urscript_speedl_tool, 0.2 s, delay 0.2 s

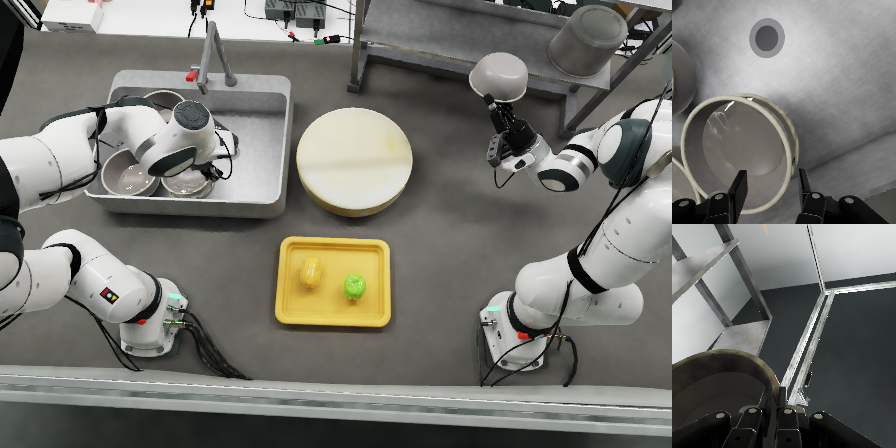R 422 895 700, -70 -51 49, -38 -32 -87, 10. L -371 1048 551, -23 96 13, 80 26 -54, 47. Camera 1220, 1 94 35, 100 -1 0

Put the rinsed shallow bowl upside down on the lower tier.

speedl(in_tool([-0.008, -0.101, -0.005, 0.00, -0.05, -0.10]), a=5) # right
rq_move(254) # right
speedl(in_tool([0.002, 0.003, -0.003, 0.01, 0.00, -0.01]), a=5) # left
rq_move(123) # left
